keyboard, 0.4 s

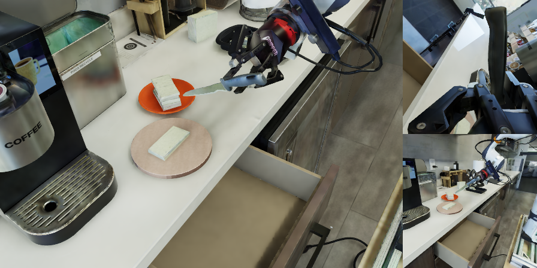R 47 391 559, -62 24 -75, -59 -77 25, 29. Camera 790, -3 68 73, 100 5 0

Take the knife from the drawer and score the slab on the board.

> a7 f20 w55 i17 e3 l18 x29
